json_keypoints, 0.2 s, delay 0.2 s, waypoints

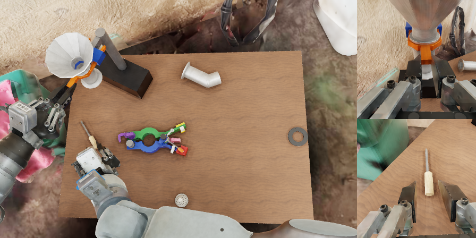R 296 119 134, 64 47 -61, 59 -81 -1, 29. L 392 107 325, 86 -44 -26, -46 -89 -1, 12. Camera 147 -199 967, 26 11 -96, 3 -99 -11
{"right": {"points": [219.0, 62.9, 206.6, 281.8, 139.0, 134.0, 310.4, 99.4, 133.7]}, "left": {"points": [288.3, 159.4, 356.4, 384.4, 92.6, 325.2, 398.9, 121.0, 325.4]}}

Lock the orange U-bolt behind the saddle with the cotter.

{"right": {"points": [227.4, 64.4, 193.0, 289.2, 139.4, 119.0, 316.3, 103.1, 118.8]}, "left": {"points": [288.5, 159.3, 357.2, 387.0, 97.9, 325.3, 396.0, 115.7, 325.3]}}
